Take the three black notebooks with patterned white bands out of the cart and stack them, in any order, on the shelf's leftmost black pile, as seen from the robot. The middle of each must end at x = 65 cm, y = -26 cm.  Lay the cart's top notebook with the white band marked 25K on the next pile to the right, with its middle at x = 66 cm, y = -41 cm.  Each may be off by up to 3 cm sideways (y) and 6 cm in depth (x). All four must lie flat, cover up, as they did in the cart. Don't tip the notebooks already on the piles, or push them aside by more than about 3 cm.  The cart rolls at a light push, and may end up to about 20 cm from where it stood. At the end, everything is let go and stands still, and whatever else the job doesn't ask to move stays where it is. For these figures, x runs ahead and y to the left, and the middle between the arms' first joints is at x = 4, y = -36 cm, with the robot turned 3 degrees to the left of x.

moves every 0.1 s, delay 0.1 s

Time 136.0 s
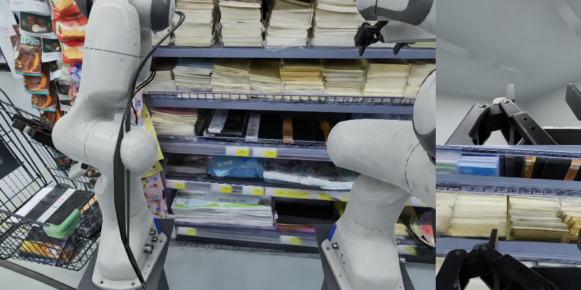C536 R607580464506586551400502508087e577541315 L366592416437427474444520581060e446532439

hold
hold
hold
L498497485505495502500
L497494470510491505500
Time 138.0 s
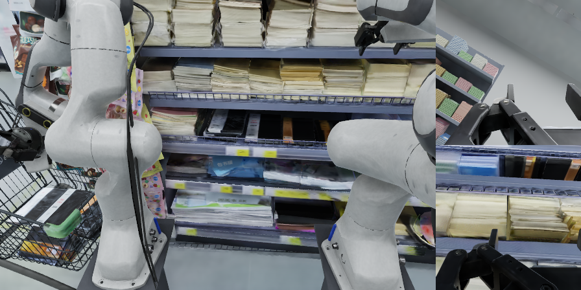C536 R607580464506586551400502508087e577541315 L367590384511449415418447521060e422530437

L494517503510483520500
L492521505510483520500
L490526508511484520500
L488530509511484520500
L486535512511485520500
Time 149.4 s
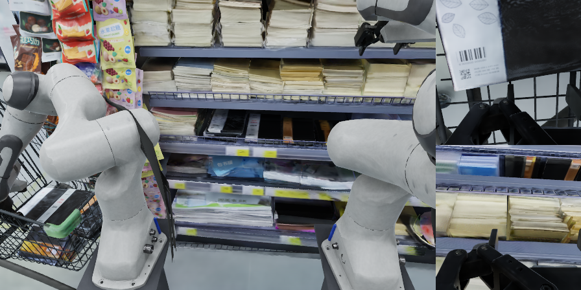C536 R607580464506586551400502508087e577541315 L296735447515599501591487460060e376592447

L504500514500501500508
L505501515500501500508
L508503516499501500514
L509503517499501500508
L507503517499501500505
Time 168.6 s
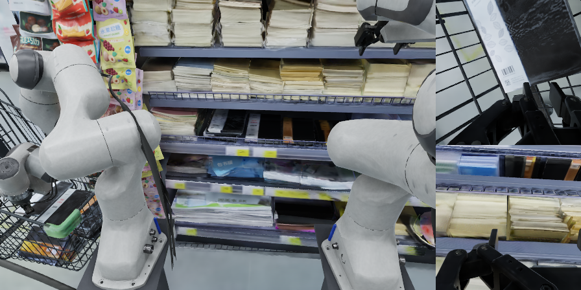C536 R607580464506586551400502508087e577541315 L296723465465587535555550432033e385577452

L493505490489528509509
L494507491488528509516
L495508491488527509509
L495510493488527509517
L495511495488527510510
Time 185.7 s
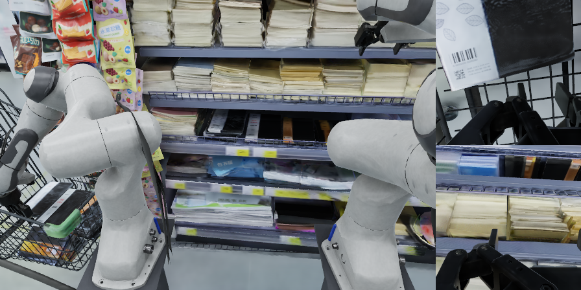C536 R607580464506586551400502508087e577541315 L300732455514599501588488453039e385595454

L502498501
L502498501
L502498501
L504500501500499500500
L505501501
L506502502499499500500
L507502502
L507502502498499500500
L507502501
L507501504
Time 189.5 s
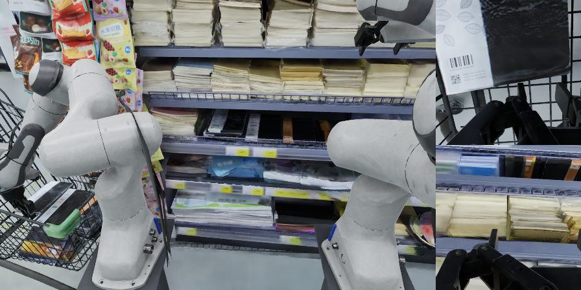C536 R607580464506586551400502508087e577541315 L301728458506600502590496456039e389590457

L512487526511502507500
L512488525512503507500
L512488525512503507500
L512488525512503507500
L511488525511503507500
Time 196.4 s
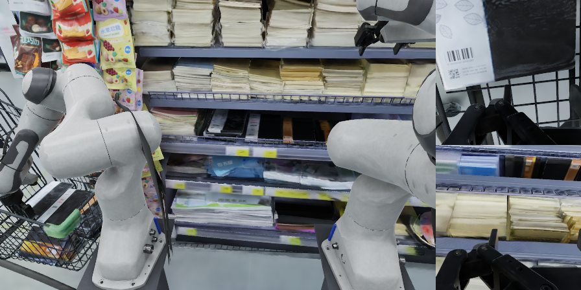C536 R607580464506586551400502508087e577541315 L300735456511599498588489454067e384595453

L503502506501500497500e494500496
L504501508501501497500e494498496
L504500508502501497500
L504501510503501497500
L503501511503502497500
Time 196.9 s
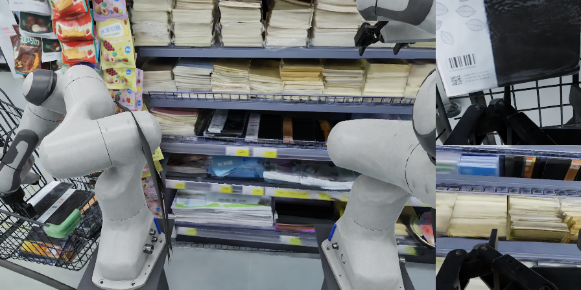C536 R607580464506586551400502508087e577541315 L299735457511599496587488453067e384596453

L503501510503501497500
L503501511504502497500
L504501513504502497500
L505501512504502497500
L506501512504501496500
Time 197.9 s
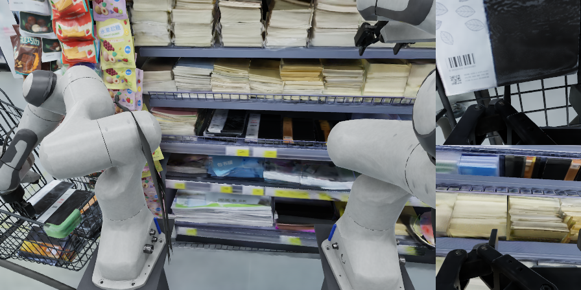C536 R607580464506586551400502508087e577541315 L298735459511599496586488451067e383596453

L508501509504501497500
L507500509503501497500
L507499509503501498500
L506499509502501498500
L506499509502501499500
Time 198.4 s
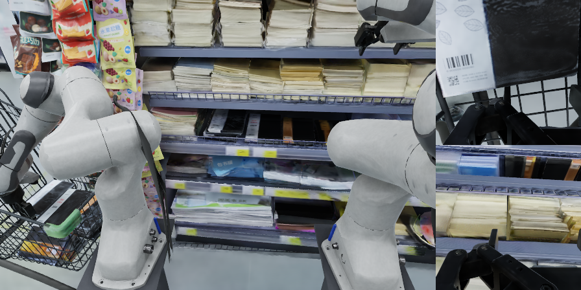C536 R607580464506586551400502508087e577541315 L299736459513599497586488451067e382597452

L506499509502501499500
L506499509502501499500
L506499509
L506499509502501499500
L506499509
L506495511504505498496
L505492512506508497500
L505488515507507498492
L506486517507505499500
L506483521508503502493
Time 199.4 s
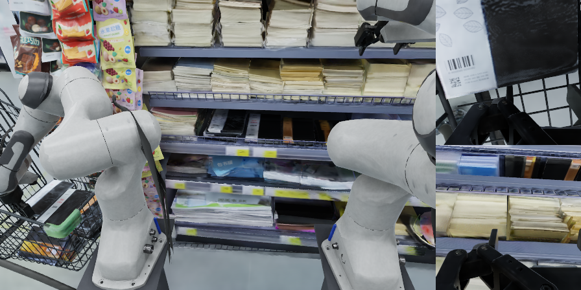C536 R607580464506586551400502508087e577541315 L298735459513599498584488446059e382596452

L506481524509502505500
L505479528511501508492
L506477531512501510500
L505475532512500512494
L505474532512500513500
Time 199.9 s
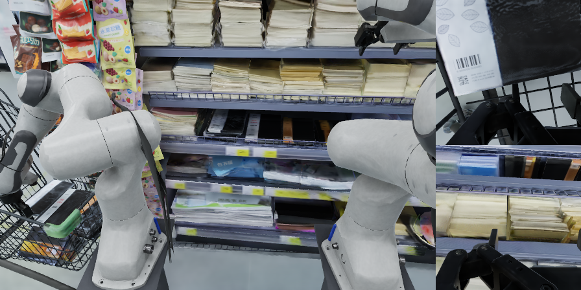C536 R607580464506586551400502508087e577541315 L296734460505600504583498445050e382593452

L505472533512501513494
L506471533513501513500
L506469533513501513493
L508468533513501513500
L508470522511499513493
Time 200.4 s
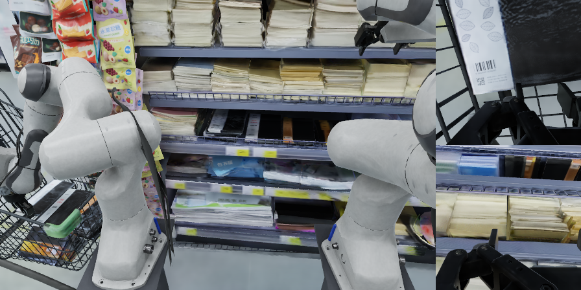C536 R607580464506586551400502508087e577541315 L295731463489599513581516444040e384588453

L509471523512496512500
L512471523513488507500
L513470524514482503500
L513473517515478499500e494464488
L508478492513476498500e490468484
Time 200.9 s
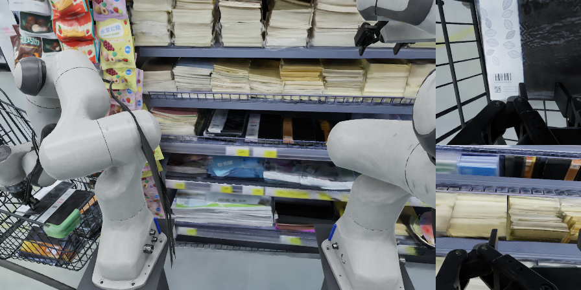C536 R607580464506586551400502508087e577541315 L298726474479594528586531460036e383581452

L494482468509474494522
L482483456506475490522
L480485461509477490533
L483487470514479492523
L490488482514489498519
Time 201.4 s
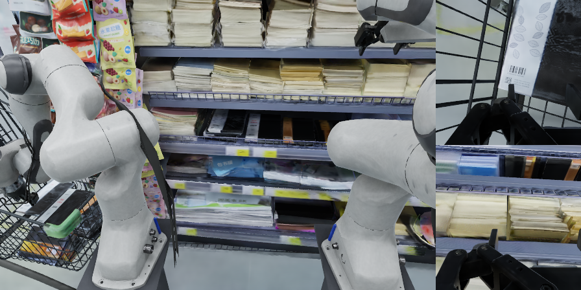C536 R607580464506586551400502508087e577541315 L292721470479590537596526490069e378576446

L494488490512497503509
L499486495507509508506
L502483497503516510500
L505482497500520512500
L506481496499521513500
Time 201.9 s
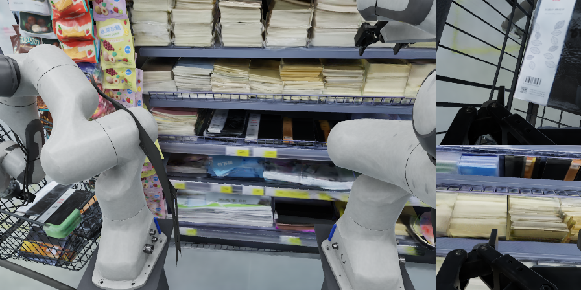C536 R607580464506586551400502508087e577541315 L289717475478583551593534484078e374573441

L508481493498522514500
L509481491497523514500
L510482490497523514500
L512482490496523515500
L514483490495523515494
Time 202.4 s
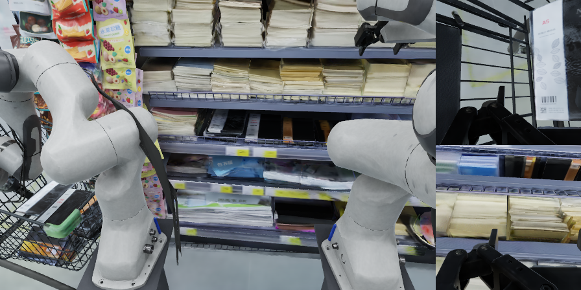C536 R607580464506586551400502508087e577541315 L290710481481578560576550459078e375570440

L516484489495522516494
L517485488495522516490
L518485487495521517494
L517485486495521517488
L517486485495520518493
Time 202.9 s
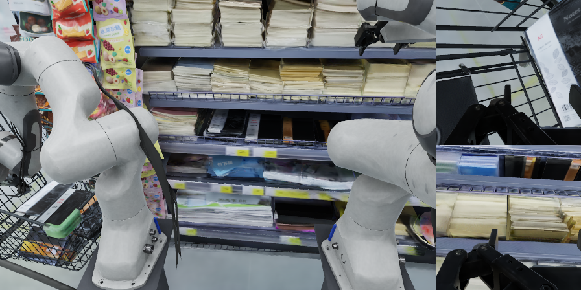C536 R607580464506586551400502508087e577541315 L293705485484576564548562438064e378566441

L516486485495519518487
L516487484495519518493
L516488484496519518485
L515488484496519518491
L514489484495518519481
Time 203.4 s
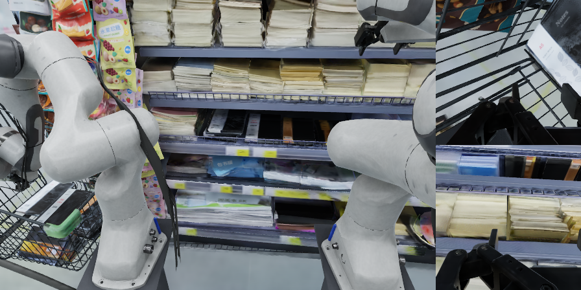C536 R607580464506586551400502508087e577541315 L298700489486573566515568428045e381562442

L513490484494517519487
L512491484494517519460
L511493484494517518466e511486501
L508495481495511513468
L505497478496505508477
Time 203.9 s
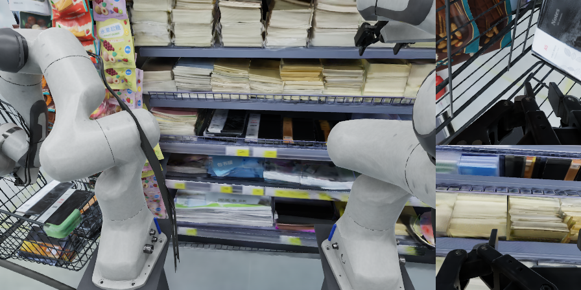C536 R607580464506586551400502508087e577541315 L300697491486573567482565426013e383560443

L504498477497501504488
L504499478497499502500
L504499478497498501500
L503499481498498501500
L503499487
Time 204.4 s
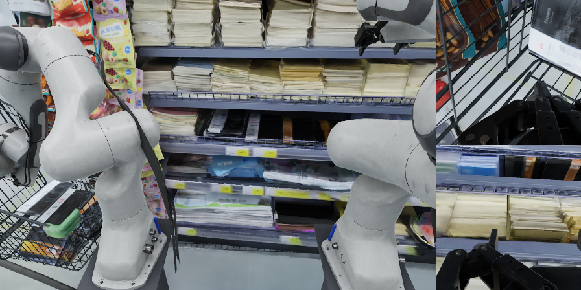C536 R607580464506586551400502508087e577541315 L301697487485574566479563425000e384558443

L503499493
L502500498
hold
L499501501
L498501501
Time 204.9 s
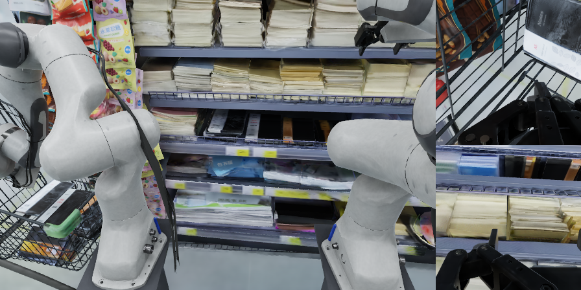C536 R607580464506586551400502508087e577541315 L302697485484574566479562425000e385557442

L498501500
L498501500
L498501501
L498502501
L498502501
L498502501
L498507495496493496500
L498513489493487492500
L498519484490482489500
L500523482488480487500
L501526482487479485514
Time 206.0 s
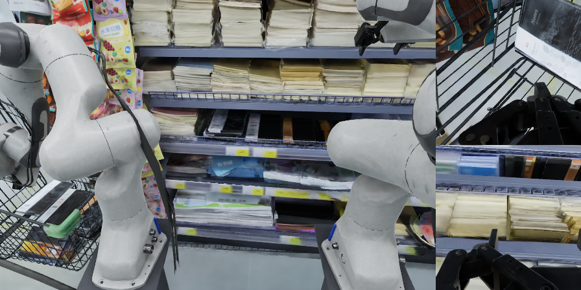C536 R607580464506586551400502508087e577541315 L301699481482579559496559419000e385558443

L500527482487479485500
L498527481487478486500
L497527481487478486492
L497527481486478486492
L497527481486478486495
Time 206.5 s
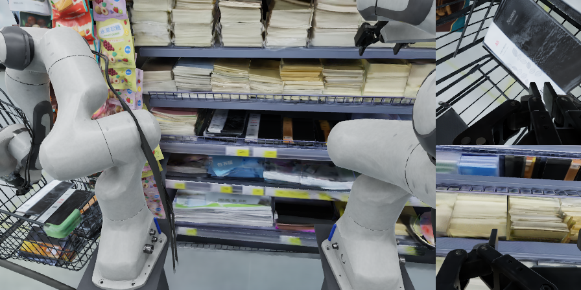C536 R607580464506586551400502508087e577541315 L302706474484589542528545415005e386561446

L496527481486478487500
L495526480486478488500
L495526479486478488500
L494525479486478488500
L495525480486478488500
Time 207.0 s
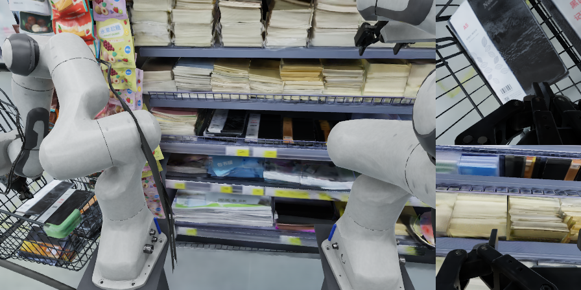C536 R607580464506586551400502508087e577541315 L303714467492596525557525422007e386568450

L496526481487478487500
L496526481487478487505
L496526480486478487505
L496526480486479487500
L496526480486479487500
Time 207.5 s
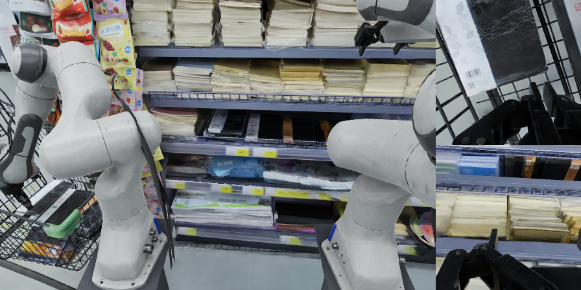C536 R607580464506586551400502508087e577541315 L303721459504599511579503439012e386577452

L498528486488485490500
L500530493490492492500
L501528497492496495500e492529499
L501526499494498497500e493524498
L500521500495499498500
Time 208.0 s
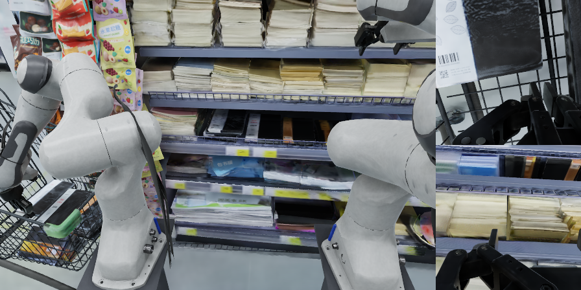C536 R607580464506586551400502508087e577541315 L304728456513599502585490449012e385585453

L500516501496499499500
L499513501497499499500
L499510501
L501508504
L503507507
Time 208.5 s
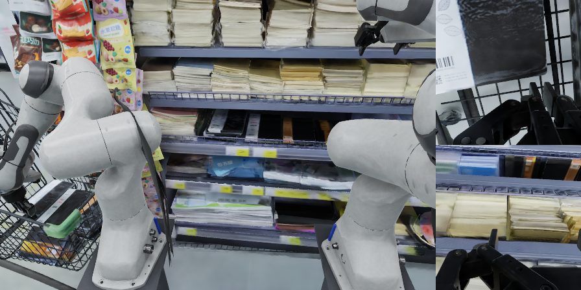C536 R607580464506586551400502508087e577541315 L304731457513599501586489449012e385589454

L507506511
L509505512
L509505513
L512504513
L514503513500500499500
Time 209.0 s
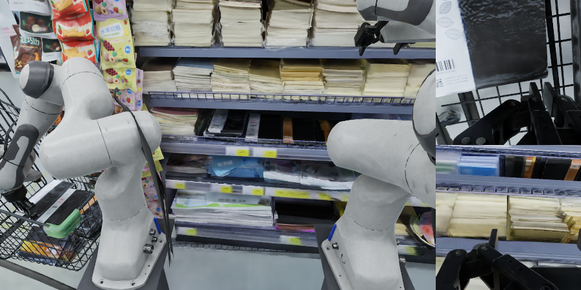C536 R607580464506586551400502508087e577541315 L304731458513599500586489450012e385589454

L516503513
L519503512
L520503511
L521502511
L521501510
L520500510
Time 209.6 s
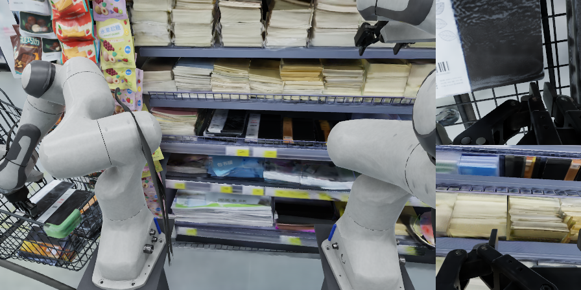C536 R607580464506586551400502508087e577541315 L306732457513599498586488450012e386589455

L518500511
L515499512
L514499512
L513498513
L513498513
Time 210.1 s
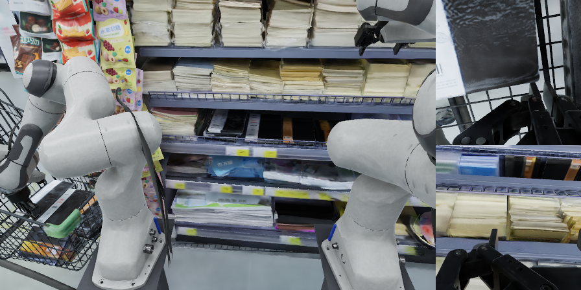C536 R607580464506586551400502508087e577541315 L308732457513599498586488450012e387589455

L512498513
L511498513
L509499514
L508499515
L507499515
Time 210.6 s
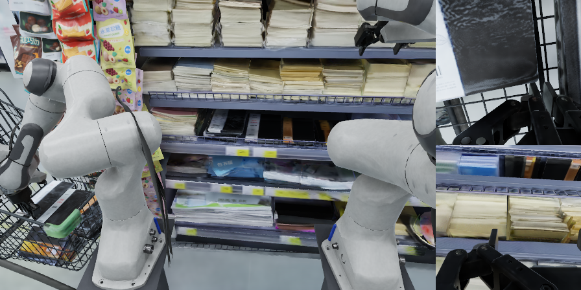C536 R607580464506586551400502508087e577541315 L309732456513599498586487450012e387588455

L507499515
L507499515
L507499515
L507499515
L507499515
L507499515
L503499507502501498500
L500499499502501498500
L495499497502501498500
L491499495502501498500
L485500496502501498508
L478501497502501498508
L475502499501501499510
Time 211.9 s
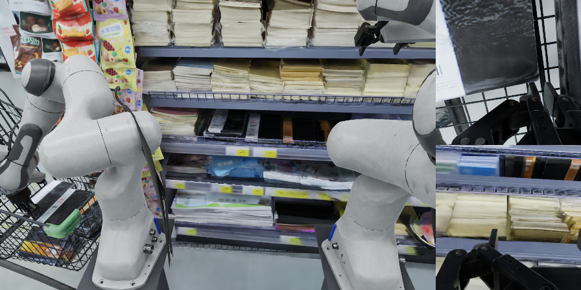C536 R607580464506586551400502508087e577541315 L308732456514599499586488450020e386588454

L474504500
L477508499
L481511498
L486513495497502499500
L489513493497501499500
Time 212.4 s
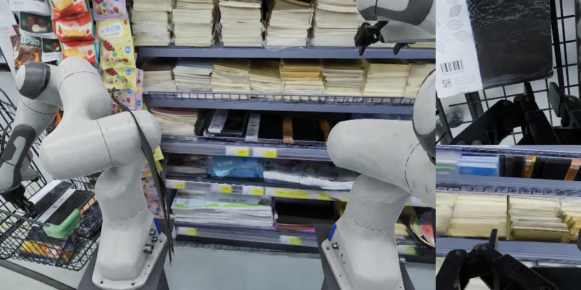C536 R607580464506586551400502508087e577541315 L302731459514599503585489449024e383588452

L493513496497501499500
L495513498496500499500
L496513498496500499500
L498513501497500499500
L499513503497500499500
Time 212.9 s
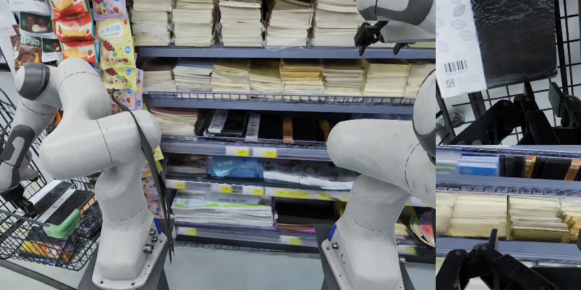C536 R607580464506586551400502508087e577541315 L302731460514599503585489449024e382589452

L500513502496500499500
L501513502496500499500
L501512502496500499500
L501513502497500499500
L500513497496500499500
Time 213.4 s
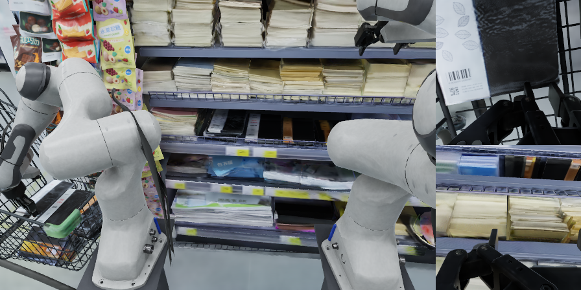C536 R607580464506586551400502508087e577541315 L303730463514599503585489448024e383589452

L499513494496500499500
L498513492496500499500
L498513492496500499500
L498513492497500499500
L498513492497500499500
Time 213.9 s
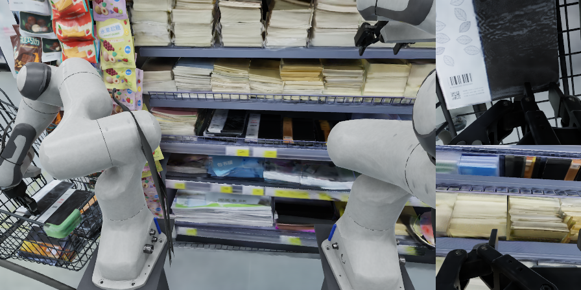C536 R607580464506586551400502508087e577541315 L303730463514599502585489448024e384589453

L498513492497500499500
L498513492497500499500
L498513492497500499500
L498513492497500499500
L498513492497500499500
L502513495497500499500
L507513497497500499500
L511513496497500499500
L515513495497500499500
L518513493497500499500
L520513491497499499500
L522513490497499499500
L524512488498499498500
L525512487498499498500
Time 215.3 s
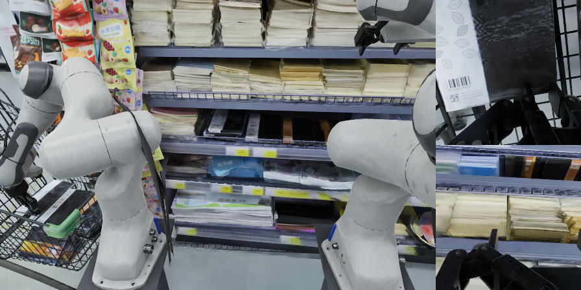C536 R607580464506586551400502508087e577541315 L304730464513599501585489448024e385589454

L524512487498499498500
L520509488
L515506489
L508503491
L502499493
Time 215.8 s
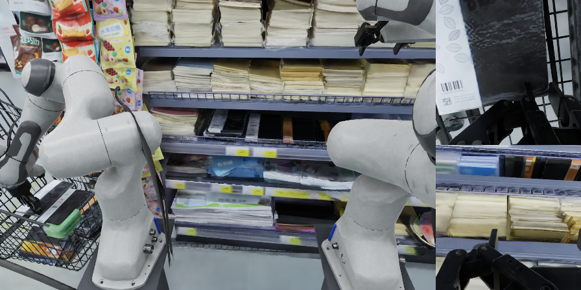C536 R607580464506586551400502508087e577541315 L306730464513599501585489449024e386587455

L500494493
L498489494
L498489494
L496489493
L496490492
L496491491
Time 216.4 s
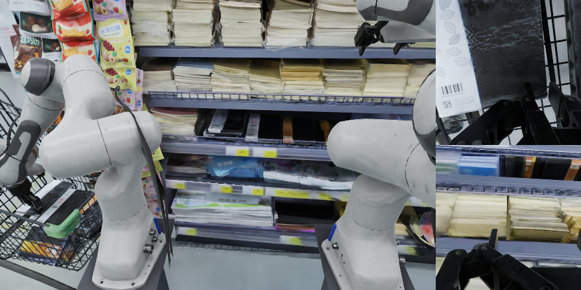C536 R607580464506586551400502508087e577541315 L307729464515599501585488449024e386587455

L497493492
L498496494
L500498497
hold
hold
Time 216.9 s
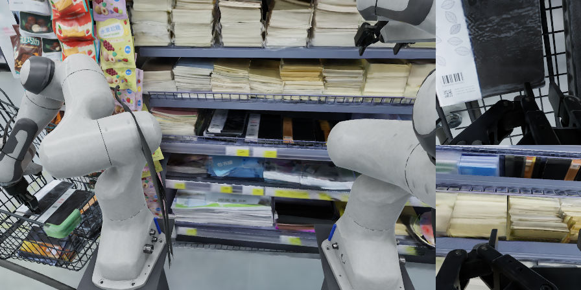C536 R607580464506586551400502508087e577541315 L306727462515599500585487449024e386586454

hold
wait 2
L496500495499493501512
L491499489498485501512
L488501485497480501522
L486504485498478501513
